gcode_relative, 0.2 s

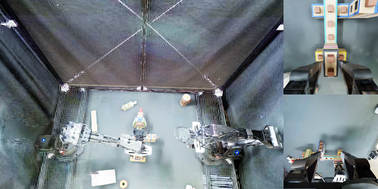R -2 -259 268, -1 31 -95, -100 -1 0, 47. L -55 13 104, 1 0 -100, -3 -100 0, 30. Camera -220 6 1246, 44 0 -90, 3 -100 2

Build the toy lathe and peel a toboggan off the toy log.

T1 G91 G1 X-0.2 Y-0.1 Z-0.8 A0.0 B0.0 C0.0 S47.9
T2 G91 G1 X-0.4 Y0.0 Z-2.0 A0.1 B0.0 C0.0 S0.0
